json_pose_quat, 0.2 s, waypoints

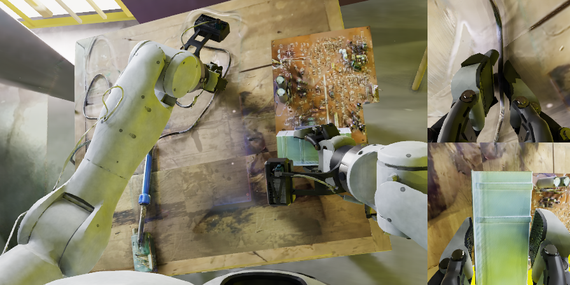R 341 -169 129, 42 53 -73, 87 0 50, 57. L 542 23 13, 31 -15 -94, -45 -89 0, 4. Camera 142 -208 857, 28 26 -92, 2 -96 -27
{"right": {"position": [0.341, -0.169, 0.129], "rotation": [0.015, -0.605, -0.707, -0.366], "gripper": 0.057}, "left": {"position": [0.542, 0.023, 0.013], "rotation": [0.040, 0.958, -0.227, 0.172], "gripper": 0.004}}

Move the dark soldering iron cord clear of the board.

{"right": {"gripper": 0.016}, "left": {"position": [0.573, 0.056, 0.019], "rotation": [0.015, 0.973, -0.137, 0.183], "gripper": 0.000}}
